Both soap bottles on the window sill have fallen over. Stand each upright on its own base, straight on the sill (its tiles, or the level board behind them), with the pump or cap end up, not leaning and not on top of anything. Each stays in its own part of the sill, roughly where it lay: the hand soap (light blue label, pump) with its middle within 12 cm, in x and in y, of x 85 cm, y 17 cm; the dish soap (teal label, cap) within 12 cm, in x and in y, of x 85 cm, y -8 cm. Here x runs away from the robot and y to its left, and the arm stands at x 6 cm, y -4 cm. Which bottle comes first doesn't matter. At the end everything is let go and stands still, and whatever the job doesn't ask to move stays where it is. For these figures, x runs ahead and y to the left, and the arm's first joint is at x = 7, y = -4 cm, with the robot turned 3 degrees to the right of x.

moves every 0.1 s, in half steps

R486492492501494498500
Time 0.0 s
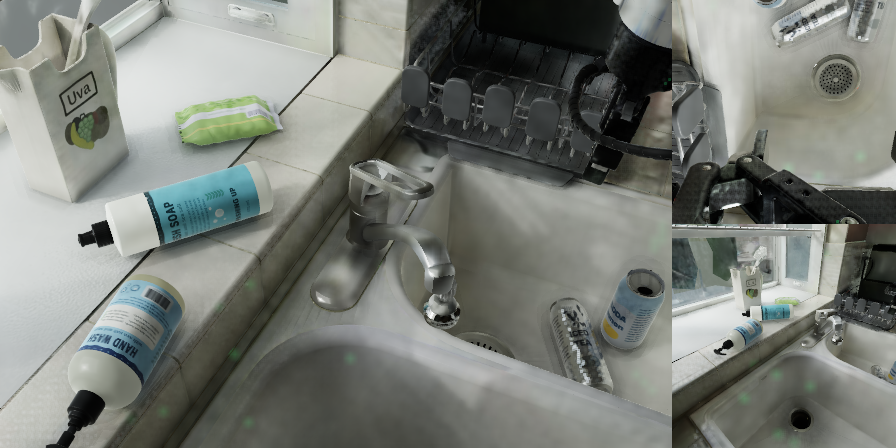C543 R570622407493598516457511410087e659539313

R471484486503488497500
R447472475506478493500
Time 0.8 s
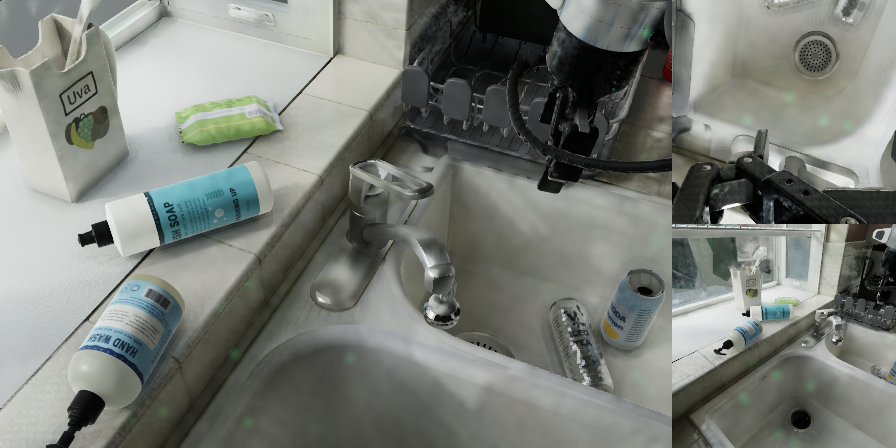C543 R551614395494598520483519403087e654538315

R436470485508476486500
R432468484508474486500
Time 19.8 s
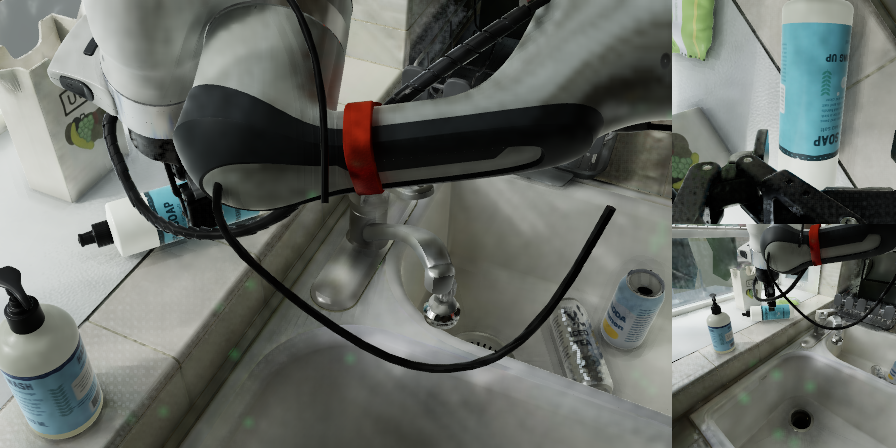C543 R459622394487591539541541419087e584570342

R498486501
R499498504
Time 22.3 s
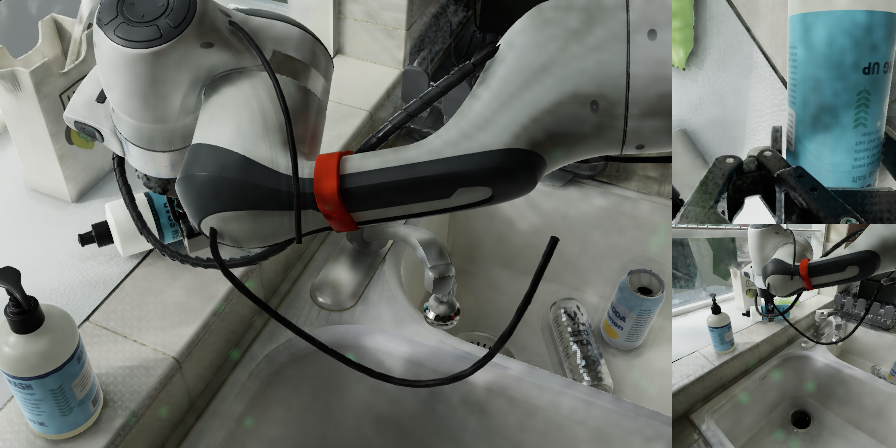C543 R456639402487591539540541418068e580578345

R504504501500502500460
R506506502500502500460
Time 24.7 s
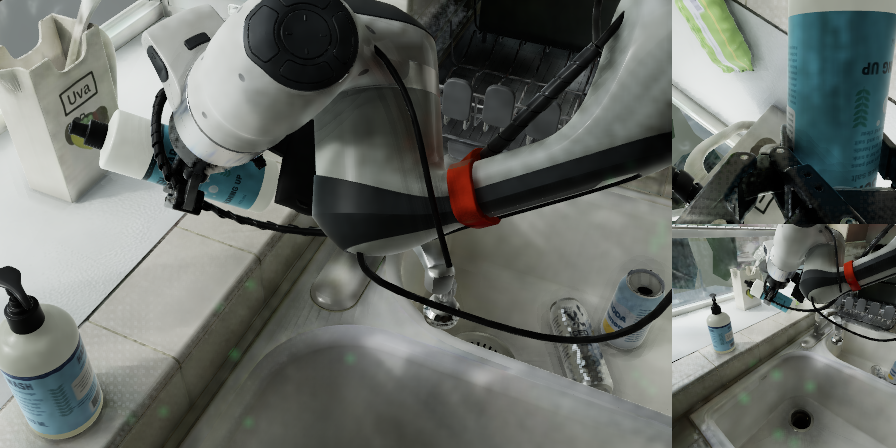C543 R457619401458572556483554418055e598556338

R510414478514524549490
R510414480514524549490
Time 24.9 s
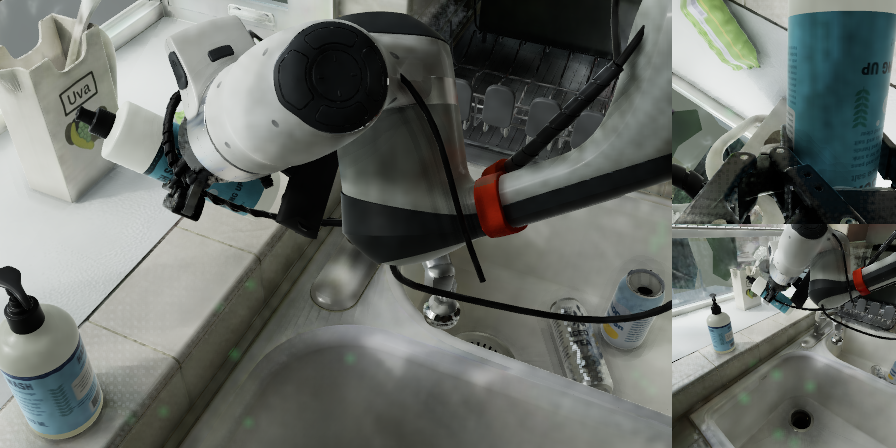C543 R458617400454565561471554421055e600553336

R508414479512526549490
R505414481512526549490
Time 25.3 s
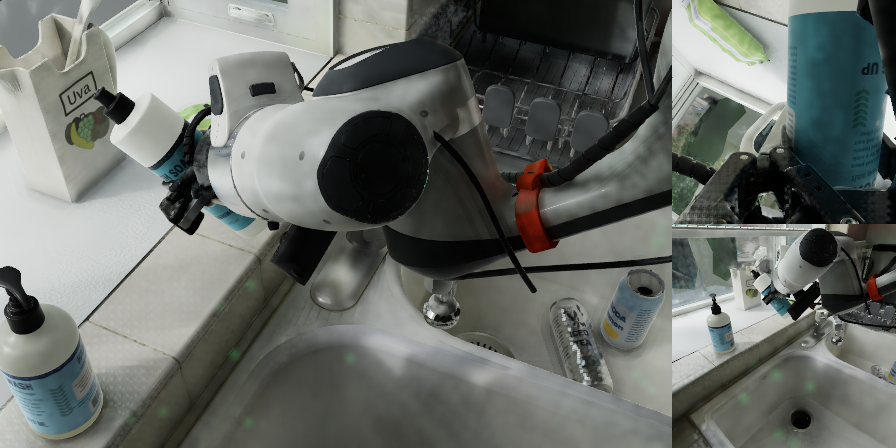C543 R461615397449550570447546429055e603551332

R502414486515528552490
R503416488516530550490
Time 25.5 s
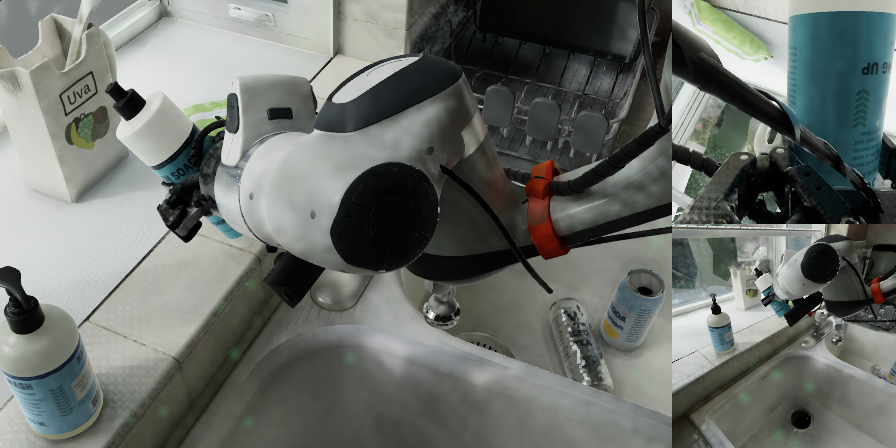C543 R461615396449543574437540433055e603550331

R503414490518530550490
R500416492517530552490
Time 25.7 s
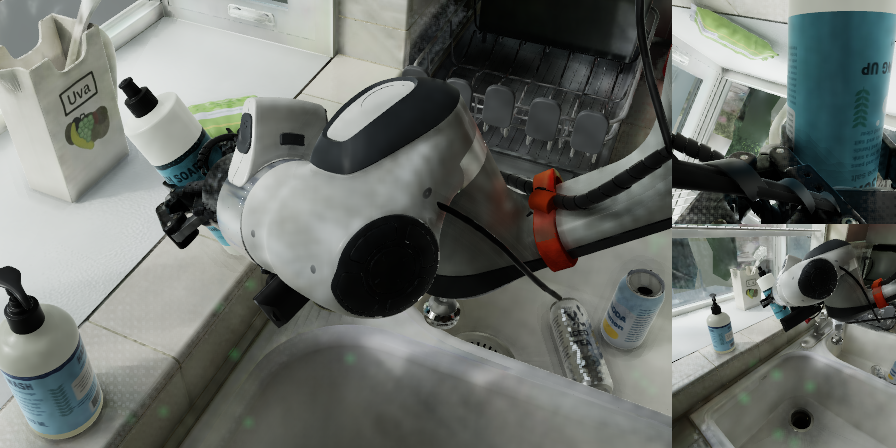C543 R463615395450537579428534439055e603550329

R498418491519530553490
R496426493519530553490
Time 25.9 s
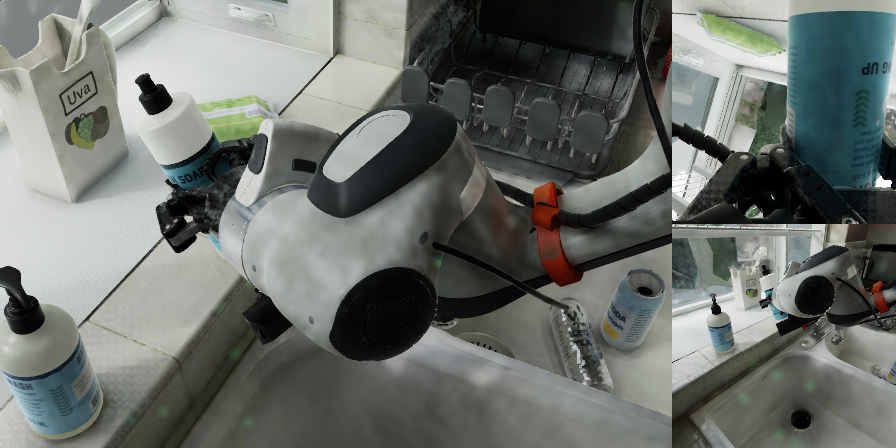C543 R464614394453530583420526445055e603550328

R493432494519528553490
R485434496516520540490
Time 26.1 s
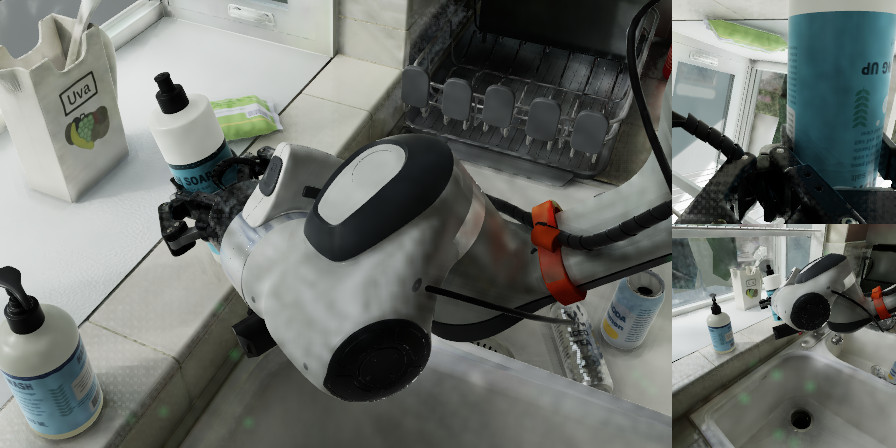C543 R465615394456523586415518451055e602550326

R480438497517518536490
R479436501518518534490
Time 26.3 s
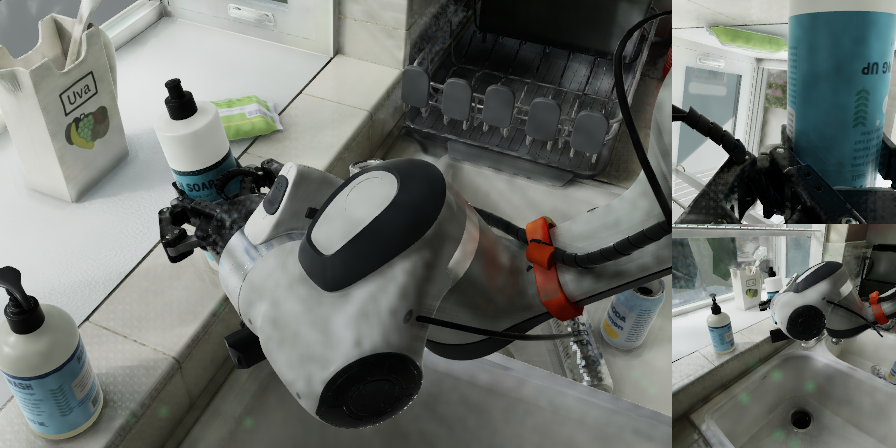C543 R466616393458520588412513455055e600551326

R479436501517518536490
R476436498516516531490
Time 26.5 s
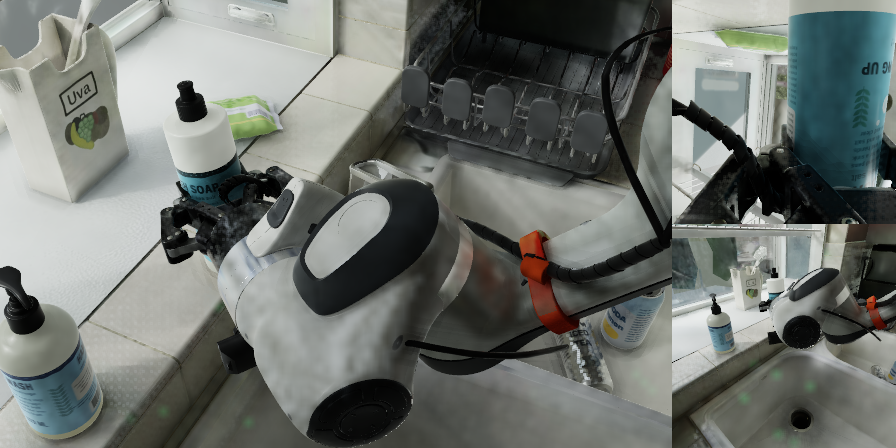C543 R467617394460517590410509458055e599552325

R472436497517514529490
R470434496515510523490
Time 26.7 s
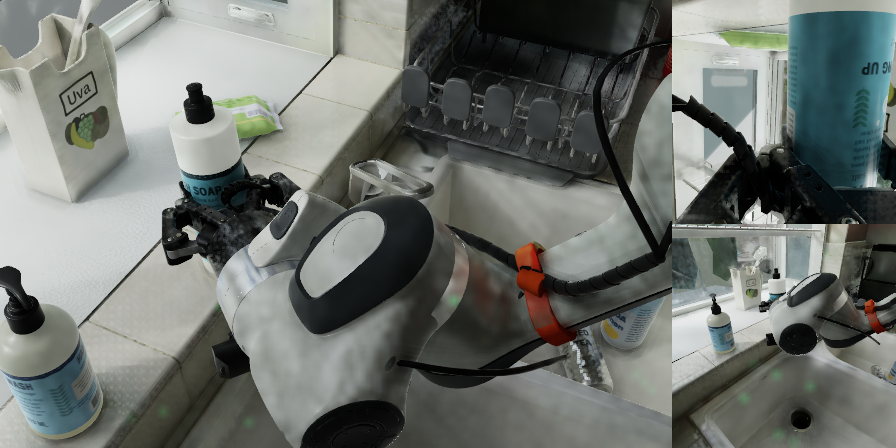C543 R467617393462513592408504462055e598553325

R468434497514508516490
R465434499513504512490
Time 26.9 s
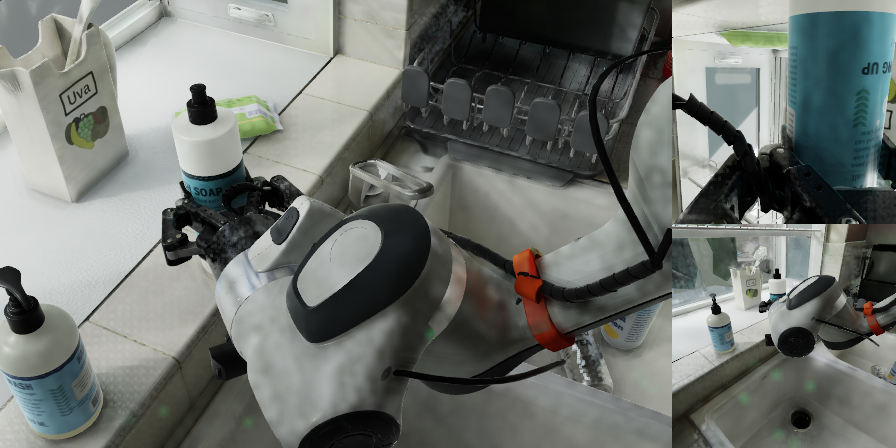C543 R468617393463512592407503462055e598553324

R465432499513504512490
R465432499511504511490
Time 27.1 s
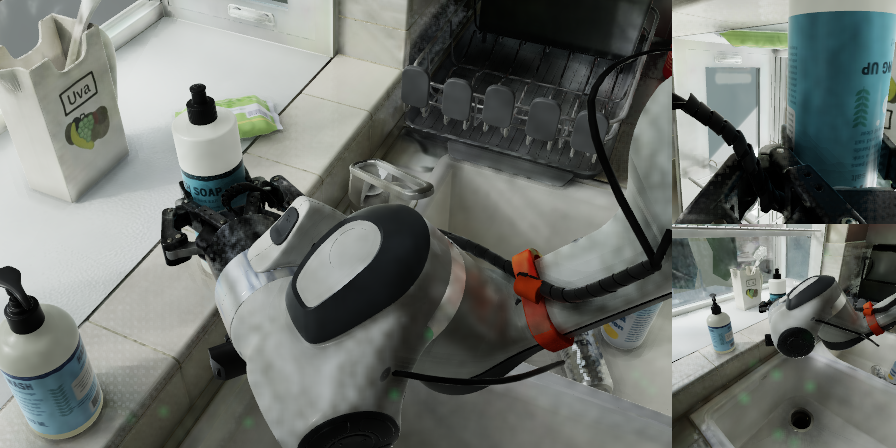C543 R467617393463512592407502463055e597553324

R465432499511504511490
R468436497512504509490
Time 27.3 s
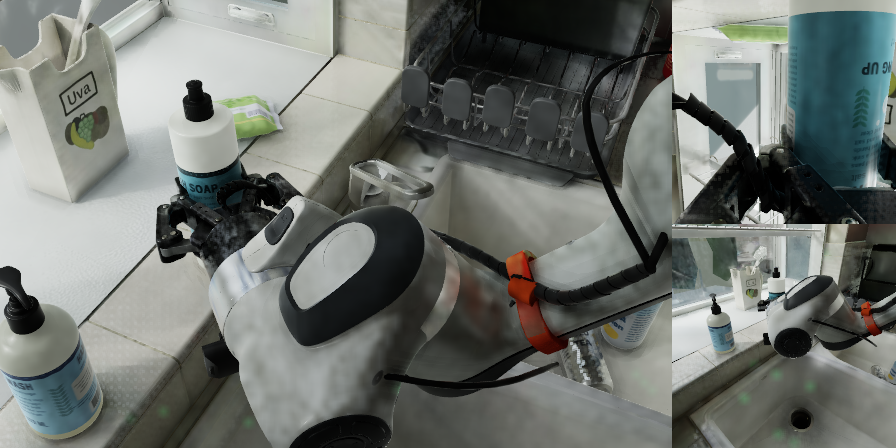C543 R467616393464511593407502463055e597554324

R471442499510502509490
R481456501507500506490
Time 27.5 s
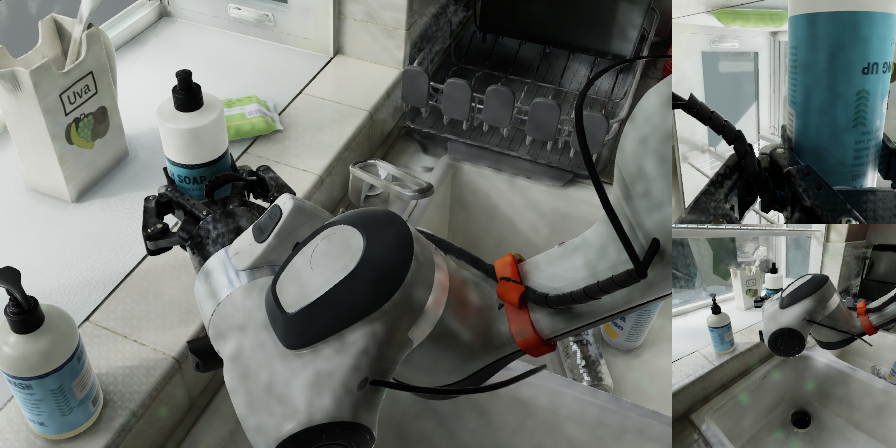C543 R464611393464506593407501464055e595555323

R491472504
R498486506
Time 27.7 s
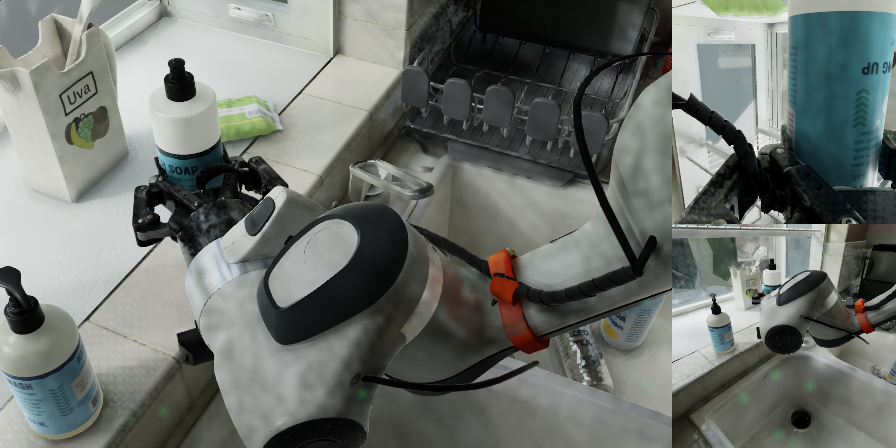C543 R463609393464505593407499464055e595555323

R503496503
R504502499
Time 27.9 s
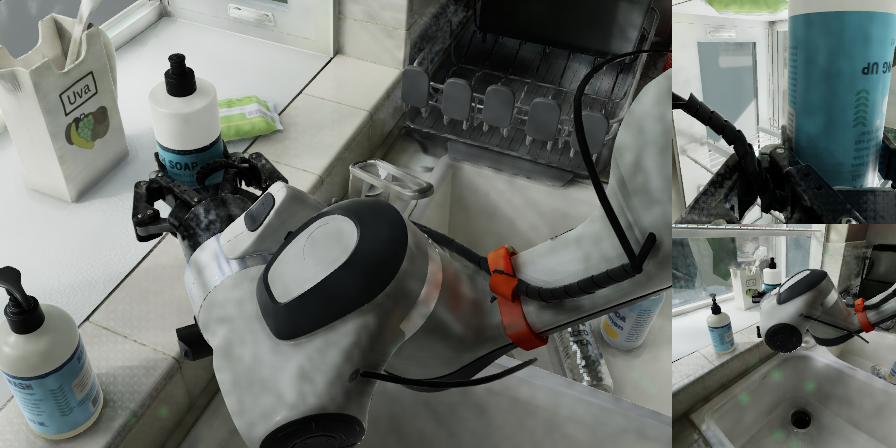C543 R463608394464505593407499464055e595555323

R503502497
R503502497
R503502497
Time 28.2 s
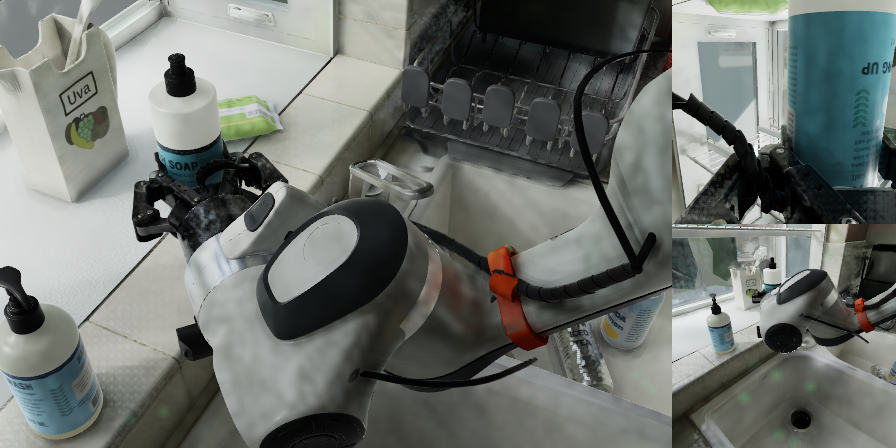C543 R463608394464505593407500464055e595555323

R503502497
R503502497
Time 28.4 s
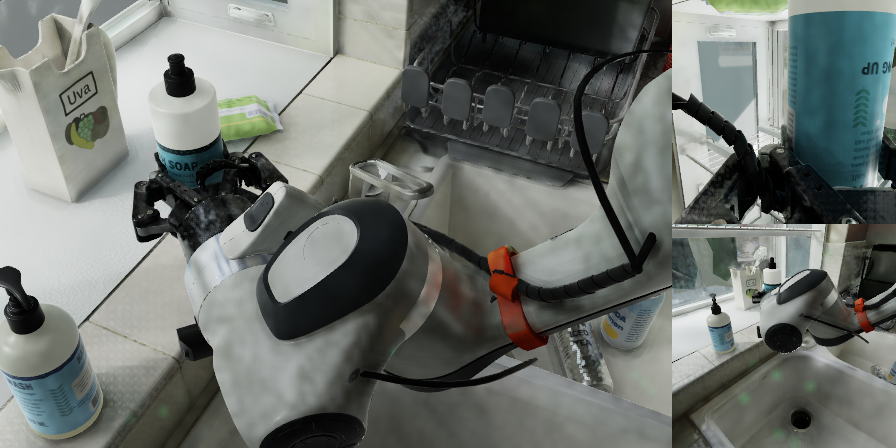C543 R463608394464505593407500464055e595555323

R503502497
R502502499
R504504499
R504512499
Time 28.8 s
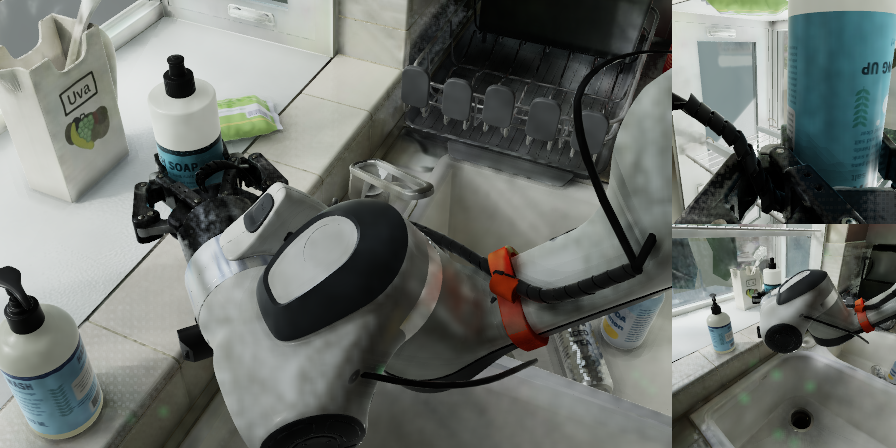C543 R463609393464505593407500464055e595555323

R502520499
R502532499
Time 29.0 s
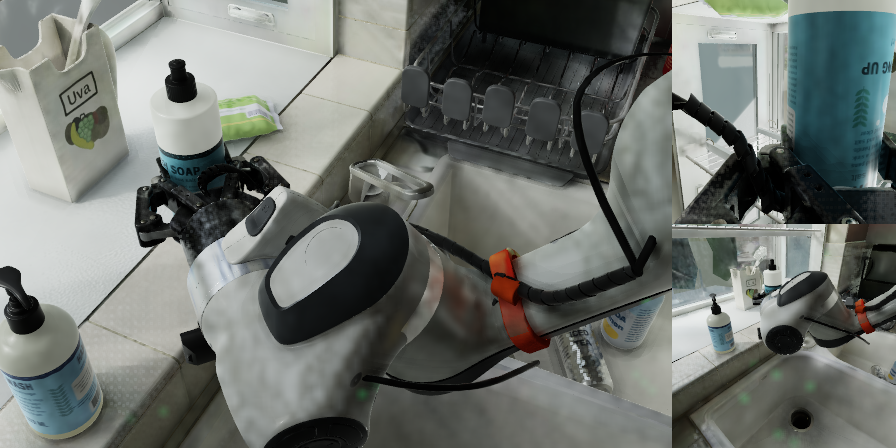C543 R463610393464505593407501464055e595555323

R500542500
R498544501
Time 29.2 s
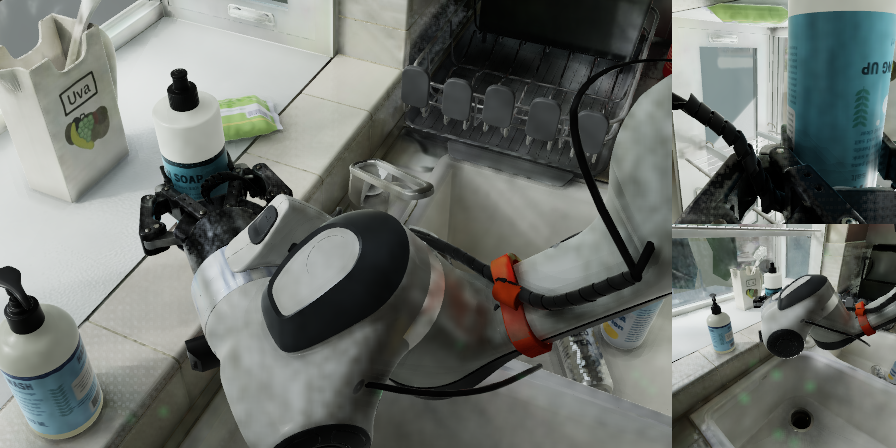C543 R464612393464506593407502464055e595555323

R496544501
R495538503498500506490
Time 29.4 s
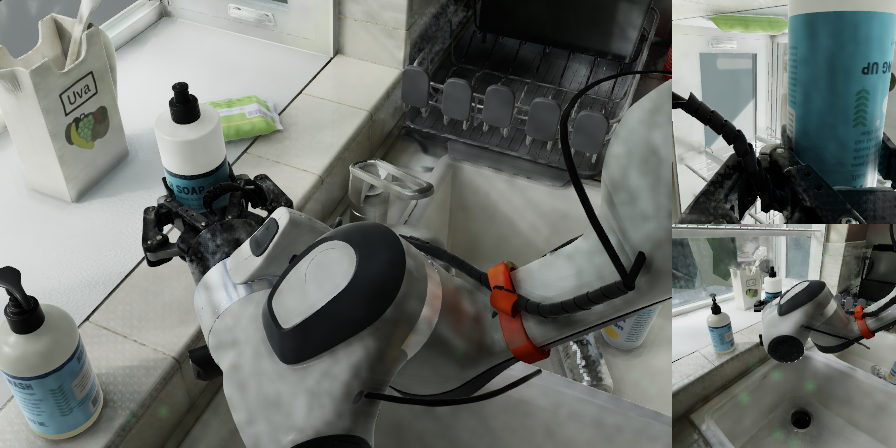C543 R464616393464506593407503463055e594556323

R497532503498502506490
R497524503498502506490
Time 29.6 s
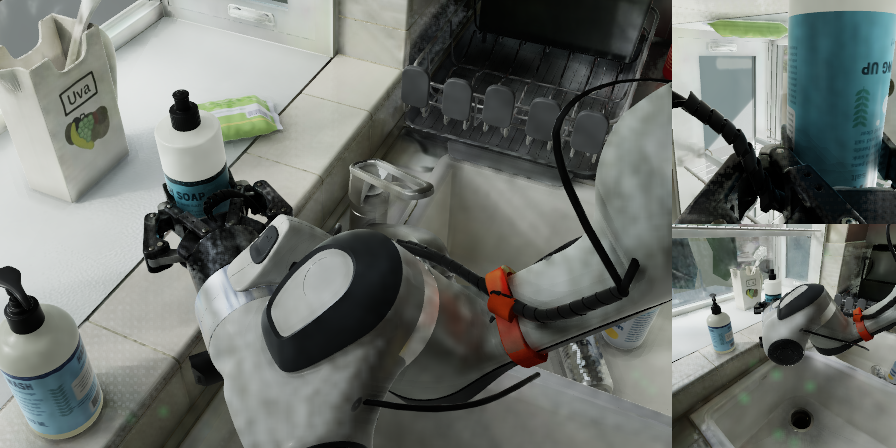C543 R463617393464506593407503463055e593557323

R497522503498502506490
R497522503498502506532
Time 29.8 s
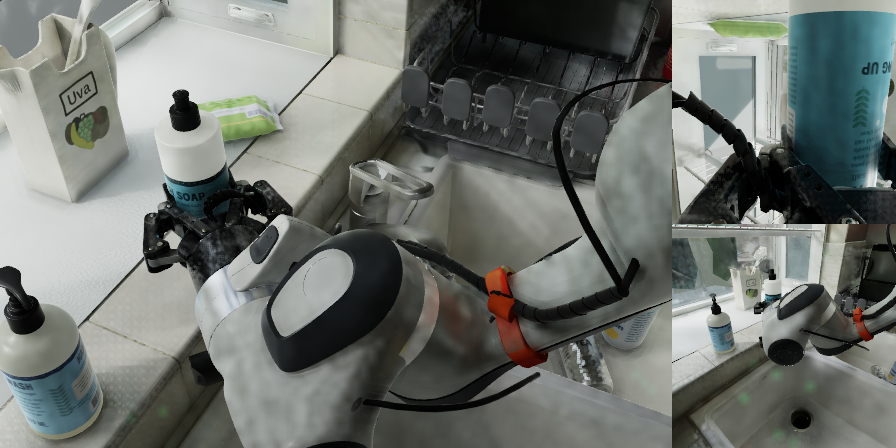C543 R463617393464506593407503463055e593557323

R497522503498502506532
R497522503498502506532
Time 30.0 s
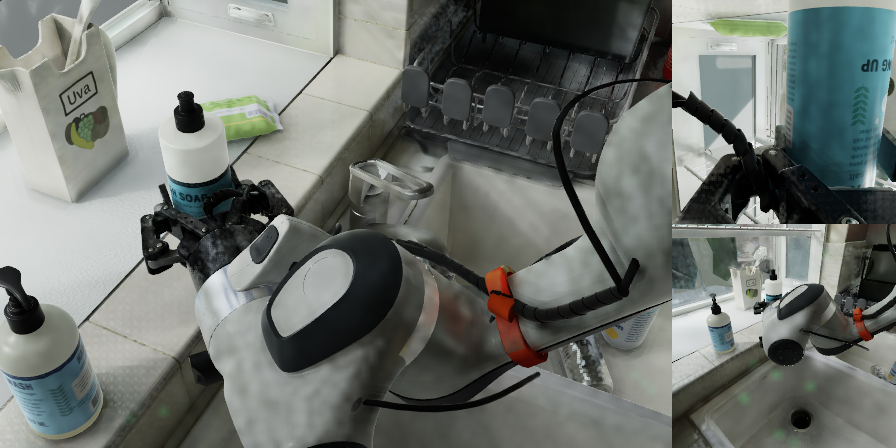C543 R463617393464506593407503463070e593557323

R499522504498502506524
R499524504499502504511
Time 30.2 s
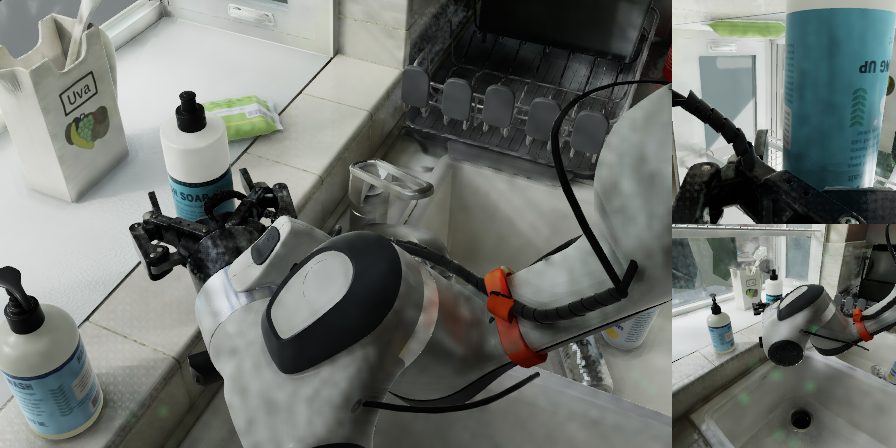C543 R463617393464505593407502463088e593557323

R498520501
R498512501
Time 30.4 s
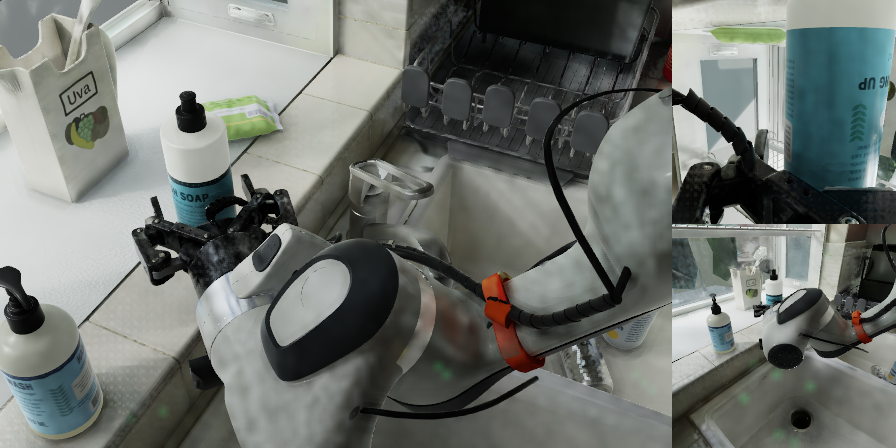C543 R464620393464505593407501464087e592558323

hold
R500492492
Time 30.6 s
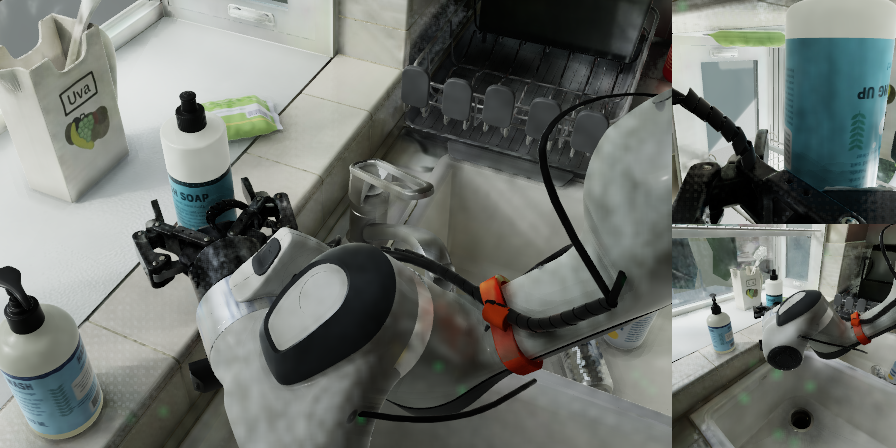C543 R464620393464505593407501464087e591558323

R505486483
R515476460
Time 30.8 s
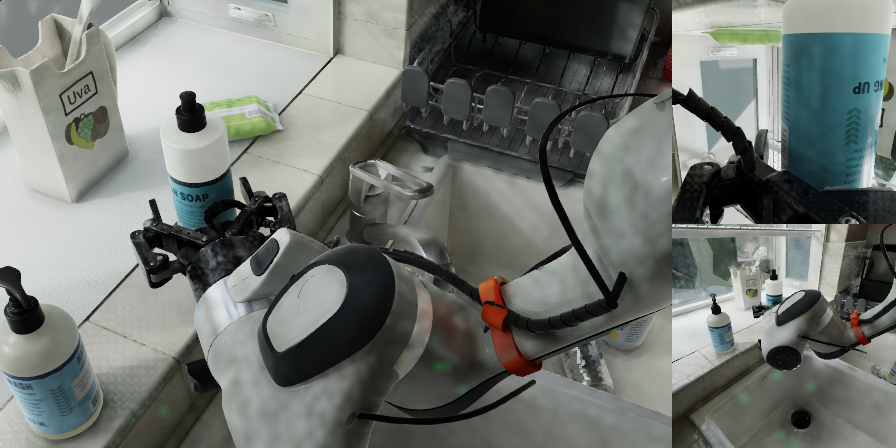C543 R463620392464505593407500464087e591558323

R524466440
R526468449
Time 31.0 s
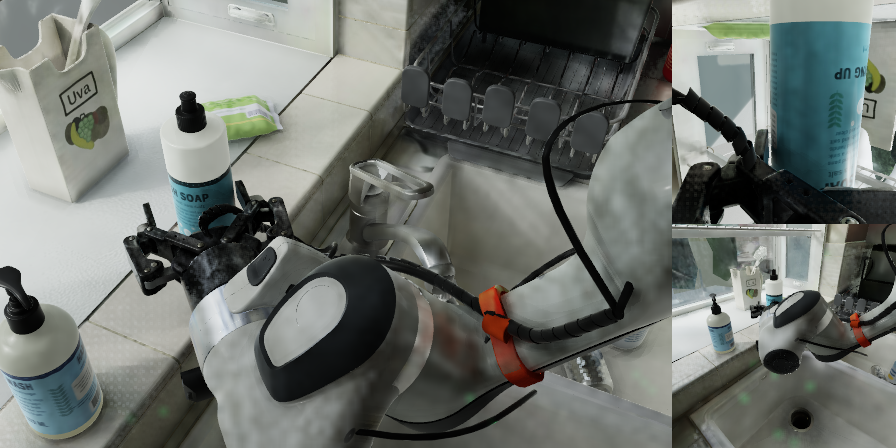C543 R462617388464503593407500464087e592558322

R541454439
R556442430495502497500
